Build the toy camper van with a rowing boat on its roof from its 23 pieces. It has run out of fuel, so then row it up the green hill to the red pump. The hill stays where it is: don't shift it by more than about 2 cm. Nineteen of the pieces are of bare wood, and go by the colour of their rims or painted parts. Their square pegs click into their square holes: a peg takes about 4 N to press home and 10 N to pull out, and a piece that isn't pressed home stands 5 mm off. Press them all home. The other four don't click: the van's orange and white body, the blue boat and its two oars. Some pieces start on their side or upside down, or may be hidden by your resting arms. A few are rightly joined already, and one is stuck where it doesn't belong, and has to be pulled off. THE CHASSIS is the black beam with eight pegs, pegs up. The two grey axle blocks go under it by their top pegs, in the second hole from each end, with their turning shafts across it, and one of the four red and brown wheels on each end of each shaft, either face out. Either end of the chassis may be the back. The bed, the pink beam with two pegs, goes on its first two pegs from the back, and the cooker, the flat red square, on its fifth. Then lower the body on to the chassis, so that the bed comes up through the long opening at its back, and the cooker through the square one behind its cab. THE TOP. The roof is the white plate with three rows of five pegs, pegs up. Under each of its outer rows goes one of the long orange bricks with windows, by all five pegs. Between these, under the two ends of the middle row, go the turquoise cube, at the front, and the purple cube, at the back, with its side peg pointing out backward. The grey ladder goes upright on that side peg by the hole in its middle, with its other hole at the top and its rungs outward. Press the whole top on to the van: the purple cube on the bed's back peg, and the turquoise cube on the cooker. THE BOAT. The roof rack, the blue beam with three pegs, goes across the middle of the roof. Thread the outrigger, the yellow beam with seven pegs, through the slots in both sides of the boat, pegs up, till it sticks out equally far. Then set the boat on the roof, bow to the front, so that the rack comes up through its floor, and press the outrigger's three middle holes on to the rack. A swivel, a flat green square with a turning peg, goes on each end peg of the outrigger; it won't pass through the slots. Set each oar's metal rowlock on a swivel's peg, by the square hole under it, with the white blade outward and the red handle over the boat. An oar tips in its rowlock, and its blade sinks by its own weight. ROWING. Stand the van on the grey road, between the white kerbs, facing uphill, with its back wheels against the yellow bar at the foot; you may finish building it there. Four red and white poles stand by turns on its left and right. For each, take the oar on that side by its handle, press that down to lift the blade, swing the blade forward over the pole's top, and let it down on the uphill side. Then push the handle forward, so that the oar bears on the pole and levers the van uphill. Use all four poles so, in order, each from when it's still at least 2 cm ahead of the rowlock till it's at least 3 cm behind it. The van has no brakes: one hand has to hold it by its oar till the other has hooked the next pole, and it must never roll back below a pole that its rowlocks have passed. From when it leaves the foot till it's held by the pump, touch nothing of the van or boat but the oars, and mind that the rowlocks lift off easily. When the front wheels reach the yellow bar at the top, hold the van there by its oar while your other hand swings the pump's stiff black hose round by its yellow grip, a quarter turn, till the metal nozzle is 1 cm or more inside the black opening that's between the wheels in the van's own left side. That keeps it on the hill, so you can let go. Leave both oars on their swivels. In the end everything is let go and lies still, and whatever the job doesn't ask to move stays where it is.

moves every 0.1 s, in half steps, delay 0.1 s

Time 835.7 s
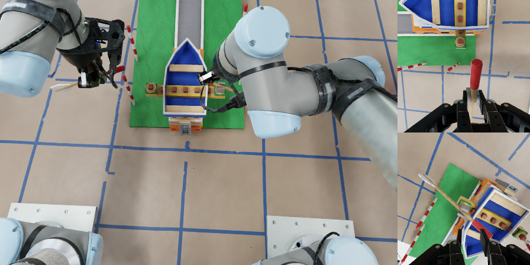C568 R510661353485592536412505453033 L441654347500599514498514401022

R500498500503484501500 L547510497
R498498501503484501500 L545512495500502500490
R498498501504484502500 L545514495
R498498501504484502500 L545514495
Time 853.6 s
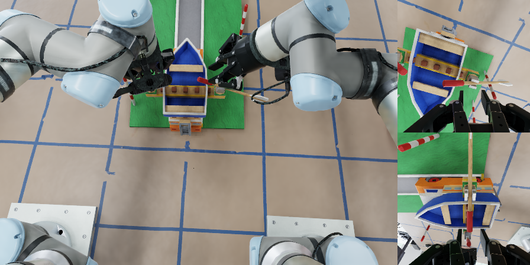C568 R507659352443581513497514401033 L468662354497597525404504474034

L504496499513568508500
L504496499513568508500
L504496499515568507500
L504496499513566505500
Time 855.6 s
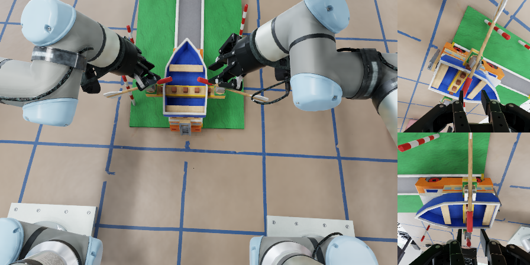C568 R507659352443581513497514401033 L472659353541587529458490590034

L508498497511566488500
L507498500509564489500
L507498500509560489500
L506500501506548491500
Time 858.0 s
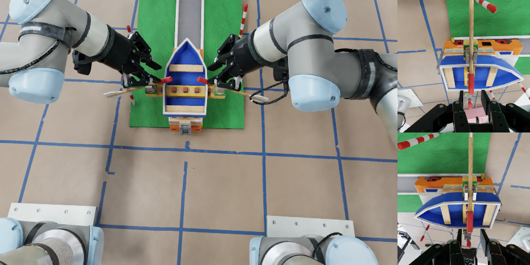C568 R506660352443581513498515401033 L474660353558581510504485599034

R487520502 L516518501
R487520502 L516518501
R487520502 L514518503
R487520502 L513516501
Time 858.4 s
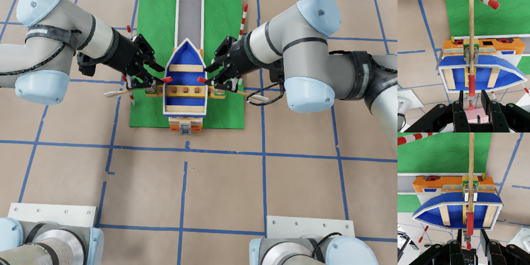C568 R504662353443581513498515401033 L476662353558581510505485599034

R490516502 L510514500
R491516501 L508512502
R491514501 L508510502
R493514500 L508510502
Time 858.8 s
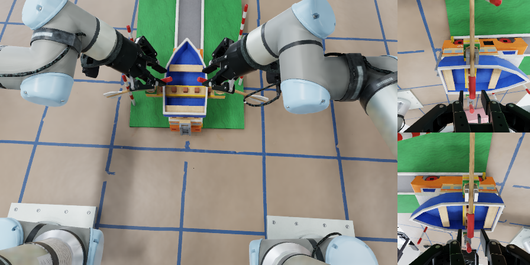C568 R503664353443581513498515401033 L477664353558581510505485599034

R493512500 L507510500
R493512500 L507510500
R494512502 L507510500
R494510502 L507508500
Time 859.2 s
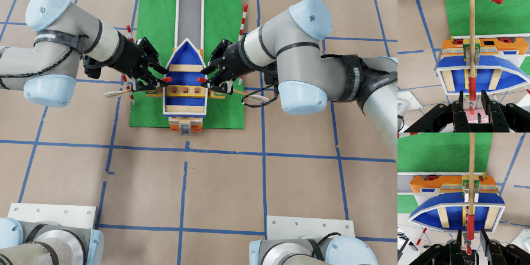C568 R502665353443581513498515401033 L478665353558581510505485599034

R496508501 L506506501
R496508501 L506506501
R496508501 L506506501
R496508501 L506506501
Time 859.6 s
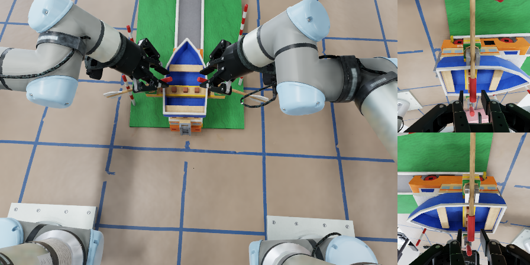C568 R501666353443581513498515401033 L479666353558581510505485599034

R496510501 L504506499
R496510501 L504506499
R496510501 L504506499
R494510499 L506506501
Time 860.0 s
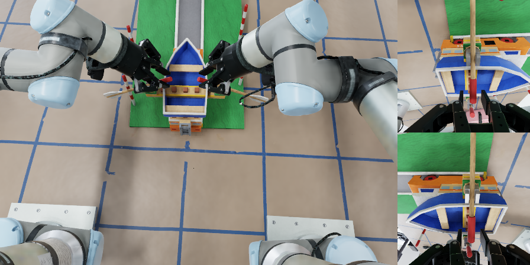C568 R501667354443581513498515401033 L479667353558581510505485599034

R494510499 L506506501
R494508499 L506506501
R497506499500498500484 L504504499500502500466
R497504499500498500484 L504504499500502500466
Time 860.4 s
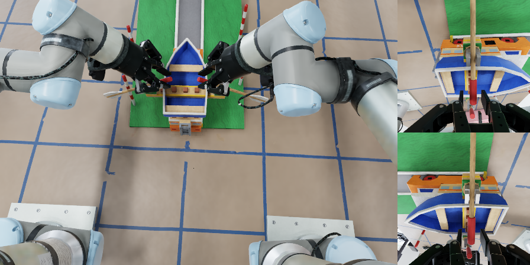C568 R500668354443581513498515401033 L480668353558581510505485599034

R500504500500498500484 L502502499500502500466
hold
L502500499500500500474
L502500499500500500487
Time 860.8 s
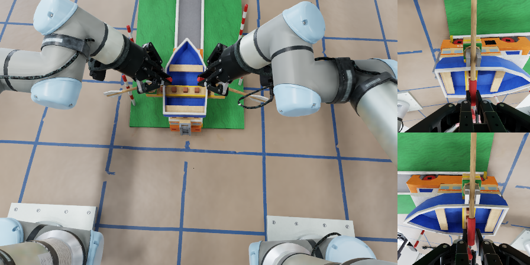C568 R500668354443581513499515401017 L480668353558581509505485599012

L502500499500500500488
L502500499500500500488
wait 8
L501502502500498507490
L503504501499498513490
L504508502502496520490
L505510504503496525490
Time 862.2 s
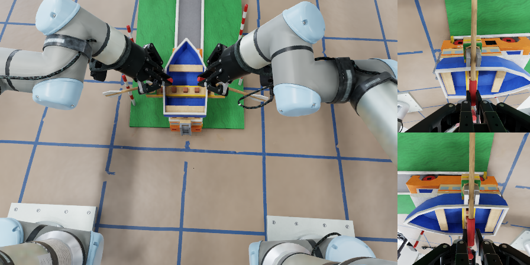C568 R500668354443581513499515401017 L480668353556582509505485599012

L505512504502496528490
L506514505503496529490
L506514505502496530490
L506514505503496532490
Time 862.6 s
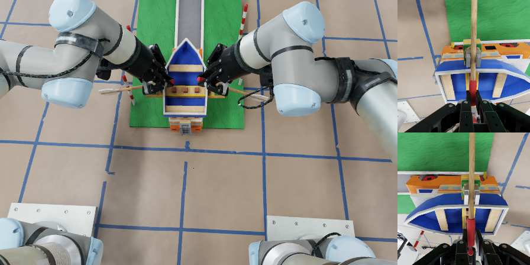C568 R500668354443581513499515401017 L481670353546588511505485599012

L505514504503498532490
L502514503503498532490
L502514503503500532490
L501516502504502531490
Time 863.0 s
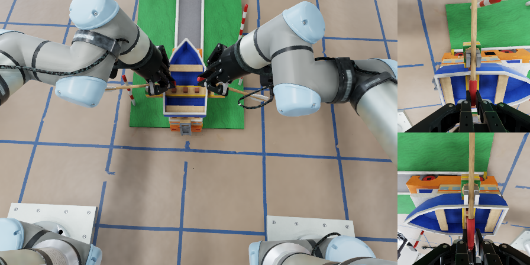C568 R500668354443581513499515401017 L482672353534593512506485599012

L501516502504504531490
L502516499504504531490
L502516499504506531490
L501514497504506531490
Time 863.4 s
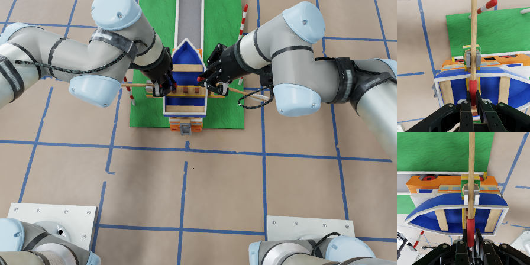C568 R500668354443581513499515401017 L482674353522597513510485598012

L499514498504510531490
L498514497503510529490
L498512494504516527490
L497510492504518524490
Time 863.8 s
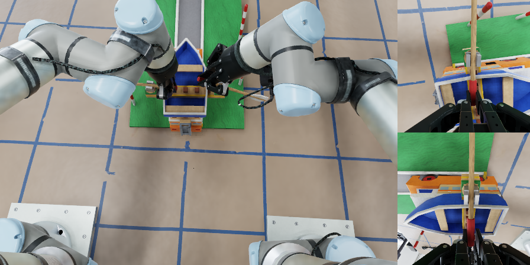C568 R500668354443581513499515401017 L482676353510599514515485598012

L496508491504524517490
L496506488504526512490
L495504486501530509490
L494504485500530507490
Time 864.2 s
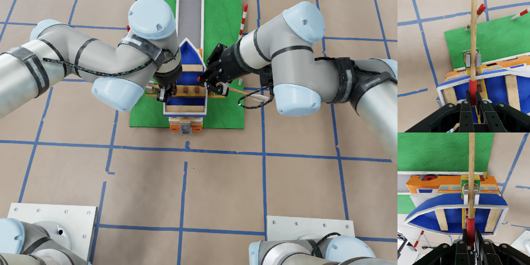C568 R500668354443581513499515401017 L481677351504599515525485596012

L493500486502532506490
L493500486501532504490
L493500486501532504490
L493500486501532504490
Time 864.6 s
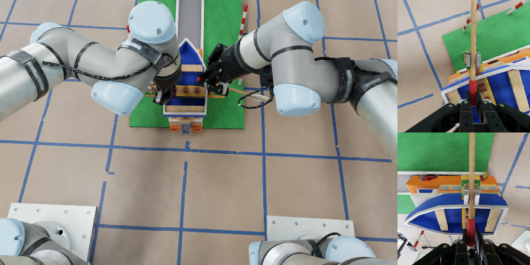C568 R500668354443581513499515401017 L481678349503599514537486592012

L493500486501532504490
L490500485501532504490
L490498485499530503490
L491496487497530499490
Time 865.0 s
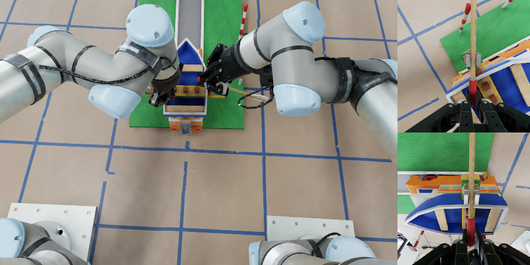C568 R500668354443581513499515401017 L480678348503599514549486586012

L492492489493524493490
L494488492488520486490
L495484493485514481490
L497482495484510477490
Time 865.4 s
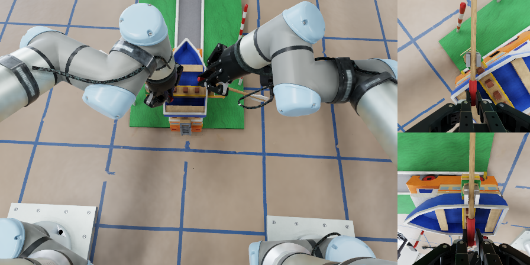C568 R500668354443581513499515401017 L479678346506599511558487580012

L499480498483506475490
L497480499482504474490
L498480501482502474490
L498480501482502474490
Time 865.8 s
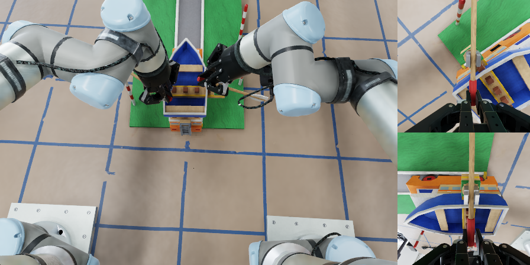C568 R500668354443581513499515401017 L479676345516599503560488579012

L498480501482500474490
L498478504482500474490
L498478504482498474490
L499480506482496474490
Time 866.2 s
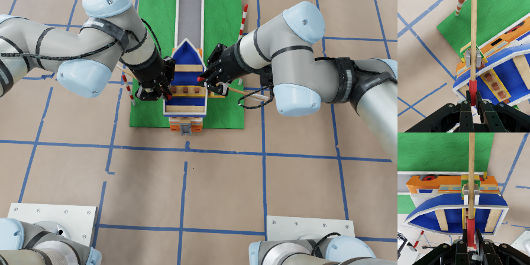C568 R500668354443581513499515401017 L479674345527596496559487580012

L498480508483494475490
L498480508485490474490
L500480510485488474490
L498482511486488476490
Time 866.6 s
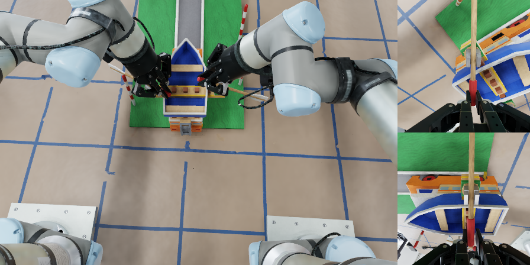C568 R500668354443581513499515401017 L479672346537592489555488582012

L498482511487488478490
L497484509490490478490
L497488507491492484514
L498492504495494489506
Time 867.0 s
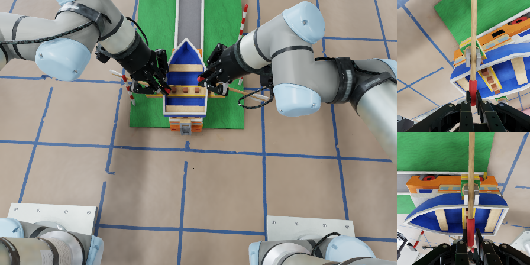C568 R500668354443581513499515401017 L479670347546588486550487586012

L498494504498496494506
L499496503499498496506
L498498501501500497505
L498498501500500500495
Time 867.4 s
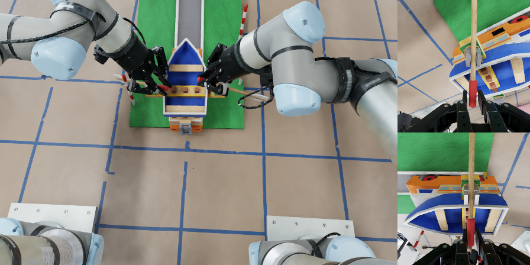C568 R500668354443581513499515401017 L479669347550586485548487587020

hold
hold
hold
L499496503
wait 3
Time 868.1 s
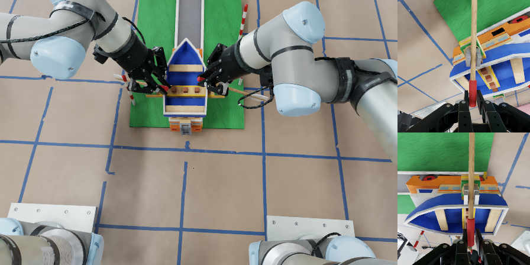C568 R500668354443581513499515401017 L478669347549586485548487587018

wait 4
L499500503
L499500503501498497500
L501500504
L502498506499496496500
L501500509499494496500
L502498510499492498500
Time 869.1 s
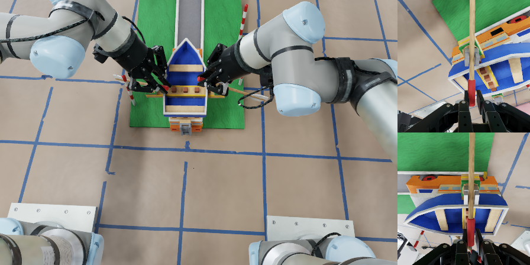C568 R500668354443581513499515401017 L479669348550585486547487587018

R498500504 L503498515499488498500
R498498508 L503498518499486498500
R499498513 L503498522501484497500
R500498517 L502498523501482497500
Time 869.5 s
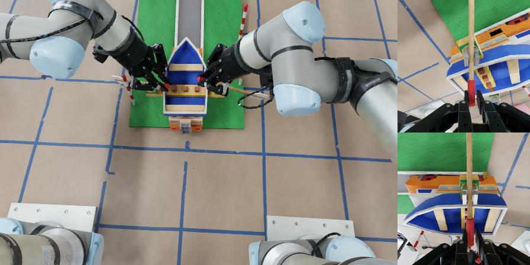C568 R500668354443581513499515401017 L479668349552585487544487589018

R501496519 L503498525501480497500
R499496520 L502498528499478496500
R500496522 L503496529499476496500
R500496522 L503496529499474496500
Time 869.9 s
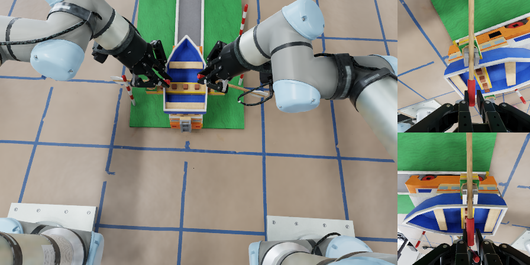C568 R500668356443581512499515401017 L479668352553584492536486592018

R500498522 L503496532499474496500
R502498523 L503496532499472496500
R502498523 L502496535499472496500
R502496523 L502496535499470496500
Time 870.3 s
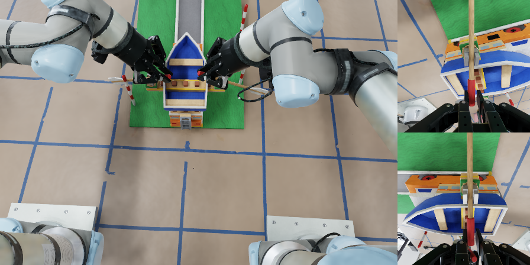C568 R500668358443581512499515401017 L480667356556583497526486596018

R500496524 L501496536499468496500
R500496524 L502496538501468494500
R500496524 L500496539501468494500
R502496523 L500496539501468494500
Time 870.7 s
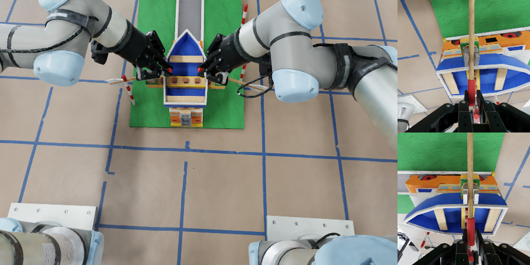C568 R500667361443581512499515401017 L480667360557582505513485598018

R502496523 L500496539499466496500
R502498523 L497496538499466496500
R502498523 L497496538499466496500
R502498523 L497496538499468496500
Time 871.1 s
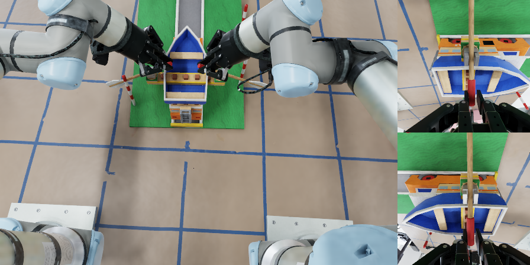C568 R500667363443581512499515401017 L480666365557581513499485599018

R502496523 L499496537501468494500
R502496523 L498496536501468494500
R501498519 L499496527499476496500
R501498519 L498496526499478496500
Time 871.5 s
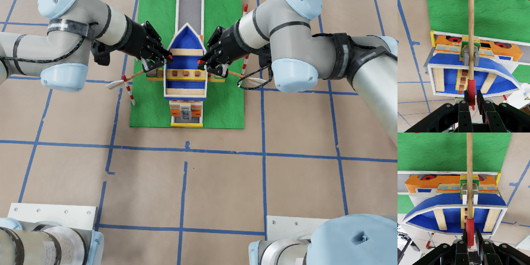C568 R500667366443581512499515401017 L480665370557580520486485598018

R501498519 L497498524499478496500
R501498516 L498498521501482497500
R501498516 L498498521501482497500
R500498514 L498498521501482497500
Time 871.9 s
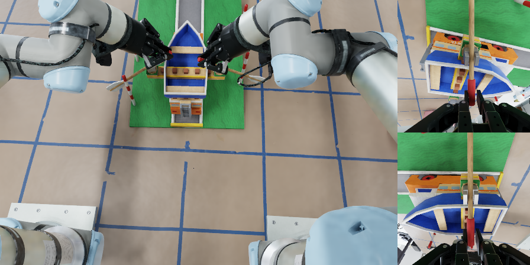C568 R500666367443581512499515401017 L480665373556579525477486596018

R500498514 L498498518499484498500
R500498514 L498500518499484498500
R502498513 L497500517499486498500
R501498512 L497498517501486497500
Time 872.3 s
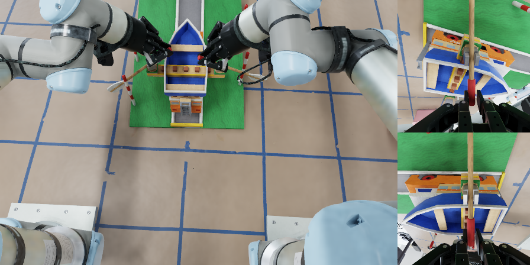C568 R500666369443581512499515401017 L480664375555578529470486594018

R501498512 L497498514501488497500
R500498510 L497498514502488499500
R501500509 L498500511500490500500
R501500509 L498500511500490500500
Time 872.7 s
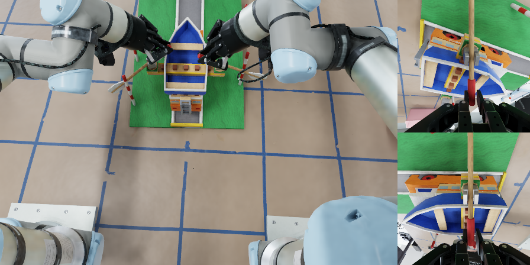C568 R500666370443581512499515401017 L479664377554578532465486593018

R501500509 L500500510499492498500
R501500509 L500500510499492498500
R501500509 L498498508499492498500
R501498509 L498498508502494499500
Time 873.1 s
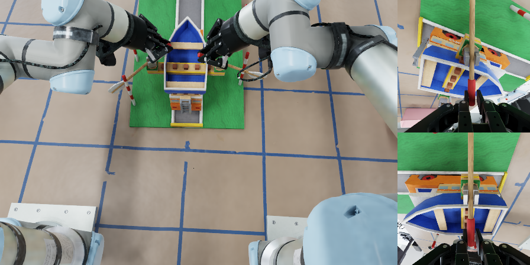C568 R500666371443581512499515401017 L479664378553578534462487591018

R500498507 L498498508502494499500
R500498507 L498498508502494499500
R500500507 L498500508500494500500
R502500506 L499502506
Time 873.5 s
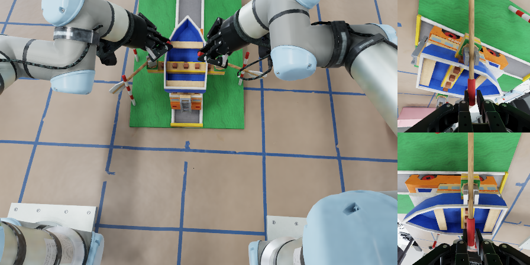C568 R500666371443581512499515401017 L479664379553577535459486590018

R502500506 L499500506500494500500
R502500506 L498500508
R500500507 L498498508500494500500
R500500507 L498498508501494497500
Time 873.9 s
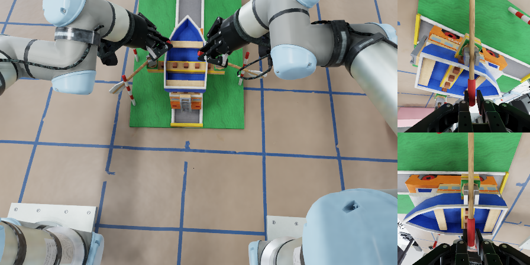C568 R500666372443581512499515401017 L479664380552577536457487589018

R500500507 L498498508
R501500504 L499498506
R501500504
hold
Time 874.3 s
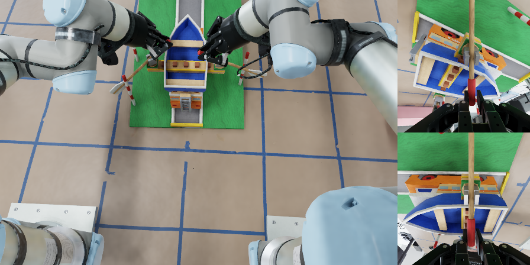C568 R500666372443581512499515401017 L479663381552577537456487589018

hold
hold
hold
R501500502500502500482
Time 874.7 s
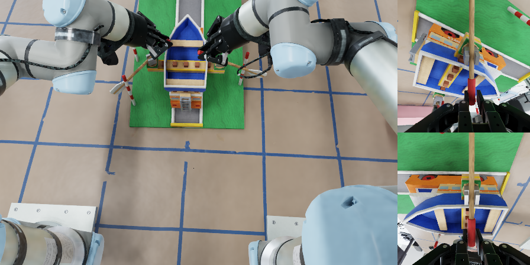C568 R500666373443581512499515401017 L479663381552577538455487588018

R500500500500502500482
R500500500500502500482
hold
R502500499500500500488
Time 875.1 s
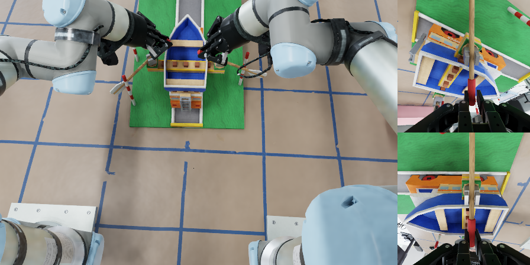C568 R500666373443581513498515401012 L479664381552577538455487588018

R502500499500500500488
R501500497500500500488
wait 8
R498504501500500493490
R497506502499502488490
R495510503499502481490
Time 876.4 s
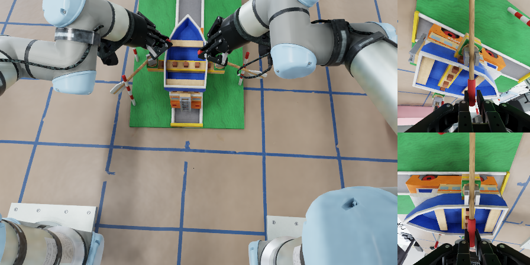C568 R500666373443581513498515401012 L479664381552577538455487588018

R493512505500502476490
R493514505499504471490
R493516505501504470490
R495516503500504468490
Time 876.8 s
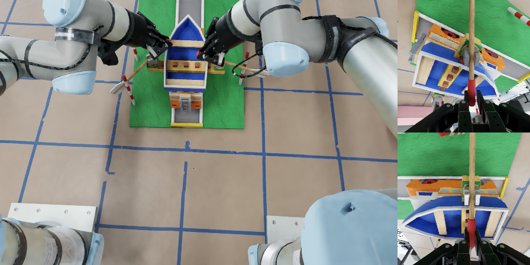C568 R500667373451586513499515401012 L479664381552577538455487588018

R495516503500502468490
R495516503500500468490
R496516501502498467490
R496516501502496467490
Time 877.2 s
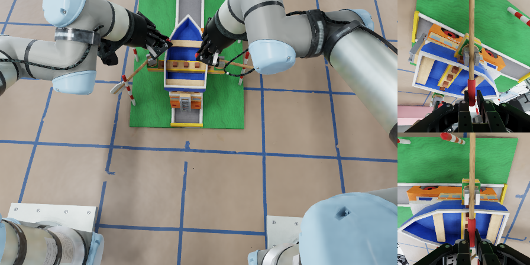C568 R499669373463592514499515401012 L479664381552577538455487588018

R496516501503496469490
R497516499503494469490
R497518499503492469490
R498518497503490469490
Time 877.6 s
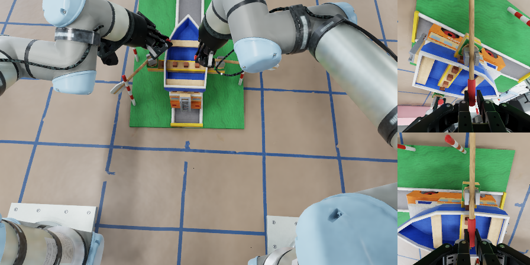C568 R499671373475596514503515401012 L479664381552577538455487588018

R499518496502488472490
R499516496502486472490
R500516493503484473490
R500514493503482473490
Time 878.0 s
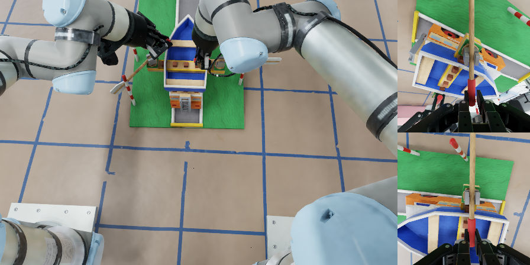C568 R499673372486598514509516402012 L479664381552577538455487588018

R502514492503480476490
R502510489502476482490
R502508489503474486490
R503506486500470490490
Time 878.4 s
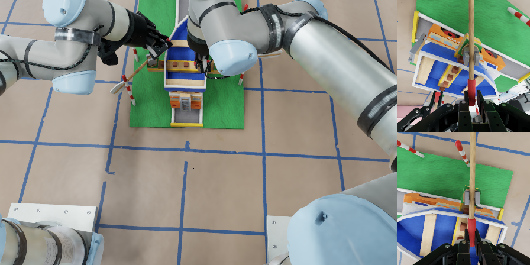C568 R499674371495599515519516403012 L479664381552577538455487588018

R503506486500470493490
R506504484501468494490
R506504484501468494490
R506502484501468494490
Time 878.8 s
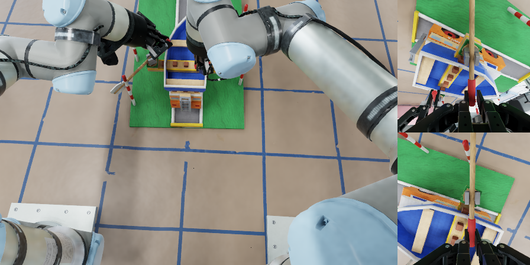C568 R499675369496599515531515406012 L479664381552577538455487588018

R506502484499468496490
R507502485499468496490
R507502485499468496490
R507500485499470498490
